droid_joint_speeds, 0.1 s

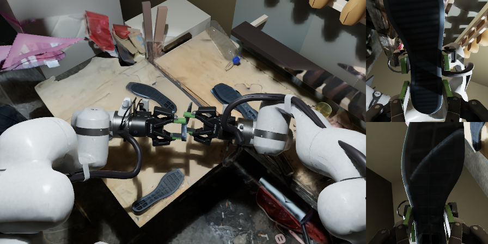R joints -11 23 29 -124 102 110 -27, 528 89 265, 9 100 1, -50 5 -86, 50. L joints 50 13 -45 -135 -80 100 27, 492 97 285, 7 -99 -8, 47 -4 88, 51. Camera -4 43 1206, 49 5 -87, 10 -99 0

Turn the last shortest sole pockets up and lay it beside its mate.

[0.00, 0.01, 0.00, 0.01, -0.02, 0.00, 0.00, 0.89, 0.00, 0.00, 0.00, 0.00, 0.00, 0.00, 0.01, 0.80]
